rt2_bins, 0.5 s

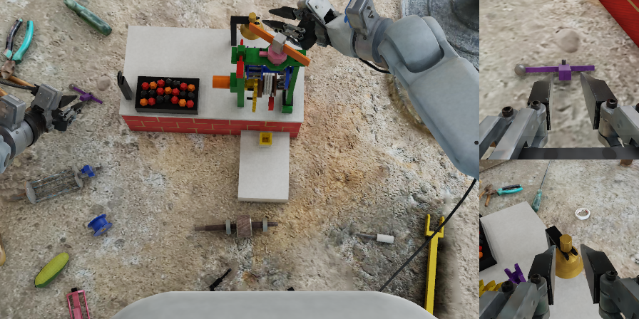R 639 -51 266, 46 73 -50, 85 -53 0, 24. L 557 376 44, 62 -37 -69, -50 -87 3, 26. Camera 104 12 1201, 26 0 -97, -1 -100 0

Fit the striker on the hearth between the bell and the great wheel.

0 128 128 128 128 128 128 191 134 124 120 127 128 128 191
